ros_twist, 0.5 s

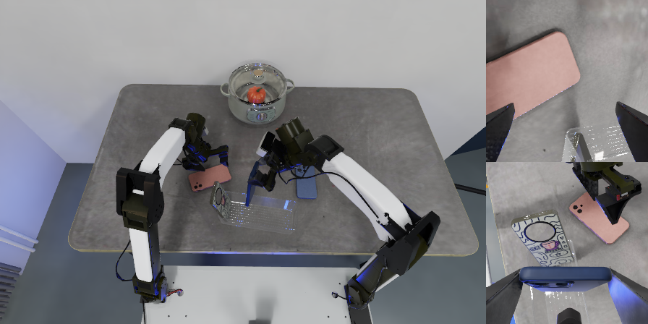R 291 11 237, 9 66 -75, 92 -34 -19, 71. L 394 145 88, 0 -38 -92, 0 -92 38, 87. Camera -89 50 925, 52 0 -86, 0 -100 1

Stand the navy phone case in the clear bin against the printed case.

right_twist: {linear: {x: -0.059, y: 0.069, z: -0.080}, angular: {x: -0.15, y: -0.24, z: 0.33}}
right_gripper: {position: 0.031}
left_twist: {linear: {x: 0.007, y: 0.013, z: -0.010}, angular: {x: -0.06, y: 0.08, z: 0.02}}
left_gripper: {position: 0.088}
